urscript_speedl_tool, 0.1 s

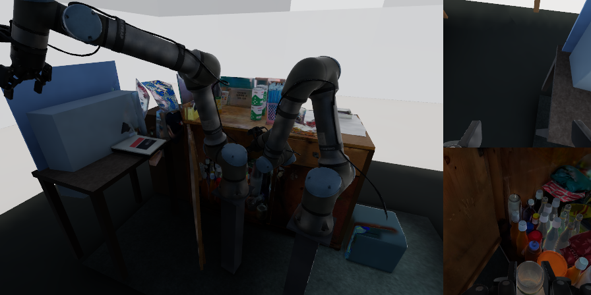R 134 596 1129, -48 65 59, 78 1 62, 28. L -623 156 680, -51 86 7, 18 3 98, 88. Camera 1201, 0 45 89, 100 0 0

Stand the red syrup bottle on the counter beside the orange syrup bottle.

speedl(in_tool([0.231, -0.029, -0.084, 0.02, 0.04, -0.02]), a=5) # right
rq_move(254) # right
speedl(in_tool([0.000, 0.000, 0.000, 0.00, 0.00, 0.00]), a=5) # left
rq_move(0) # left
